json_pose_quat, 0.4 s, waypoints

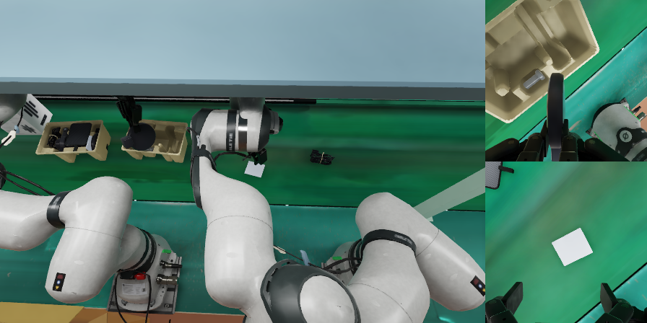R 329 21 136, 0 0 -100, -71 -71 -1, 89. L 380 393 207, -55 -9 -83, -52 -74 42, 17. Camera -106 -1 931, 46 4 -89, 4 -100 -3
{"right": {"position": [0.329, 0.021, 0.136], "rotation": [0.003, -0.924, 0.383, -0.001], "gripper": 0.089}, "left": {"position": [0.380, 0.393, 0.207], "rotation": [0.143, 0.899, -0.328, -0.251], "gripper": 0.017}}

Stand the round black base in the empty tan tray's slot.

{"right": {"position": [0.329, 0.020, 0.136]}, "left": {"position": [0.394, 0.422, 0.195], "rotation": [0.020, 0.966, -0.236, -0.104], "gripper": 0.000}}
